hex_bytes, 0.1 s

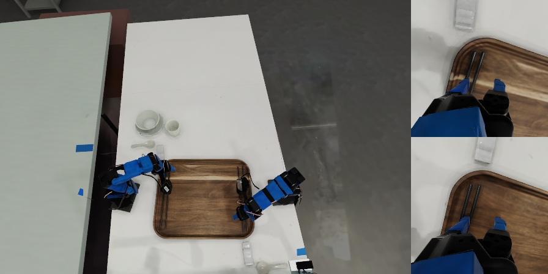R 118 860 105, -11 99 -7, -95 -12 -29, 38. L -178 861 280, 10 99 6, 95 -12 30, 37. Camera 912, -2 89 46, 100 2 0

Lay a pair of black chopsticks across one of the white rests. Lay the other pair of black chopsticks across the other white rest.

77379E8188767D190EAB07677BD81F86A7D8911AB1
